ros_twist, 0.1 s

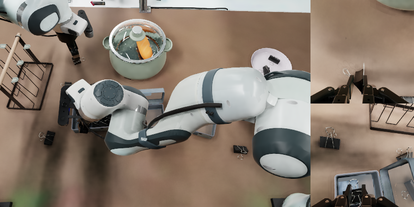R 337 241 62, 20 44 -88, 98 -2 22, 21. L 637 302 51, 0 0 -100, -91 -40 0, 20. Camera -8 2 863, 45 -4 -89, -2 -100 4

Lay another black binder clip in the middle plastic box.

right_twist: {linear: {x: -0.005, y: 0.018, z: -0.042}, angular: {x: -0.52, y: -0.07, z: -0.01}}
right_gripper: {position: 0.000}
left_twist: {linear: {x: -0.004, y: -0.003, z: 0.003}, angular: {x: 0.05, y: -0.05, z: -0.01}}
left_gripper: {position: 0.000}
